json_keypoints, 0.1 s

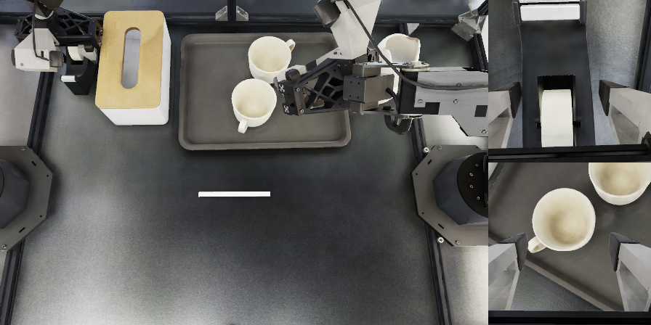R 159 -97 211, 52 45 -73, 49 -85 -17, 61. L 304 340 29, -2 0 -100, 1 100 0, 60. Camera -127 -1 691, 28 -3 -96, -1 -100 2
{"right": {"points": [97.0, -150.8, 298.7, 139.6, -62.9, 218.2, 179.0, -131.7, 204.2]}, "left": {"points": [306.5, 340.5, 148.8, 304.3, 380.5, 28.8, 303.4, 300.5, 28.9]}}

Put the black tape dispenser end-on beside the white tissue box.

{"right": {"points": [97.1, -150.8, 298.8, 139.5, -62.8, 218.3, 179.1, -131.8, 204.2]}, "left": {"points": [307.0, 339.9, 169.6, 306.1, 379.9, 49.5, 305.1, 299.1, 49.8]}}
